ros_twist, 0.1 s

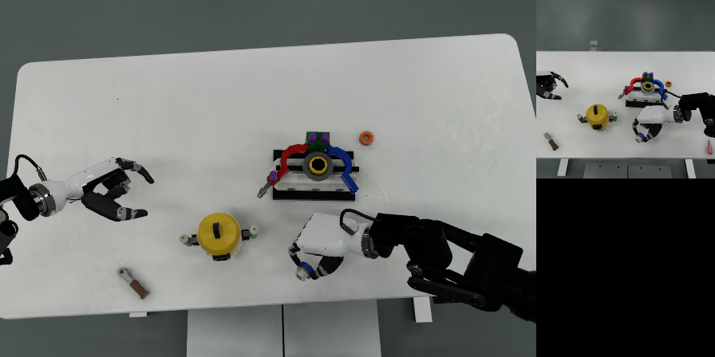R 262 -43 57, -60 39 -70, 64 76 -12, 29, tips -42 125 188, -45 173 205, -49 122 152, -69 128 142, -89 134 133. L 383 242 147, -15 -92 -35, 97 -6 -25, 57, tips 37 85 198, 40 173 210, 44 111 155, 65 115 148, 87 119 142. Camera 158 27 959, 30 0 -95, 0 -100 0

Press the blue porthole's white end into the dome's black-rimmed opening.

right_twist: {linear: {x: -0.005, y: 0.015, z: 0.006}, angular: {x: 0.05, y: 0.13, z: -0.10}}
right_gripper: {position: 0.000}
right_thumb: {thumb_x: 0.000, thumb_y: 0.000, thumb_z: 0.000}
right_index: {index_x: 0.000, index_y: 0.000, index_z: 0.000}
right_middle: {middle_x: 0.000, middle_y: 0.000, middle_z: 0.000}
right_ring: {ring_x: 0.000, ring_y: 0.000, ring_z: 0.000}
right_little: {little_x: 0.000, little_y: 0.000, little_z: 0.000}
left_twist: {linear: {x: 0.012, y: -0.048, z: -0.032}, angular: {x: -0.09, y: 0.17, z: -0.02}}
left_gripper: {position: 0.063}
left_thumb: {thumb_x: 0.000, thumb_y: 0.000, thumb_z: 0.000}
left_index: {index_x: 0.000, index_y: 0.000, index_z: 0.000}
left_middle: {middle_x: 0.000, middle_y: 0.000, middle_z: 0.000}
left_ring: {ring_x: 0.000, ring_y: 0.000, ring_z: 0.000}
left_little: {little_x: 0.000, little_y: 0.000, little_z: 0.000}
